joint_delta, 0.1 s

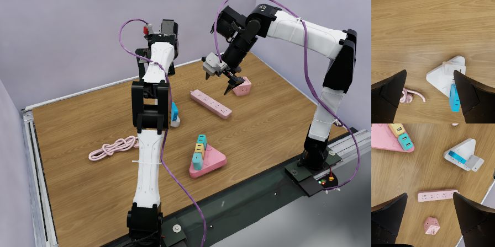R joints 35 93 102 -74 -23 -76, 281 -67 257, 7 53 -84, 88 36 30, 76. L joints -34 135 139 -56 -31 -16, 516 73 184, 70 15 -69, 0 -98 -22, 80. Camera -342 371 837, 62 -33 -71, -46 -89 1

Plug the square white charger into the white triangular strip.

R500500500500500500499 L510493491489535504500
